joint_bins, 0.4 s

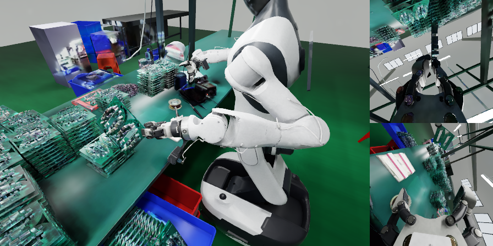R joints -27 -44 26 -77 -113 -24 -68, 432 -71 256, -13 98 -14, 45 18 88, 119. L joints 138 -87 -154 -139 -124 25 21, 240 535 300, 91 29 -29, -18 92 36, 4. Camera -118 861 703, 40 -67 -62, -86 -51 0

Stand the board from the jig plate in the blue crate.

128 128 128 128 128 128 128 253 127 129 127 121 123 87 181 0
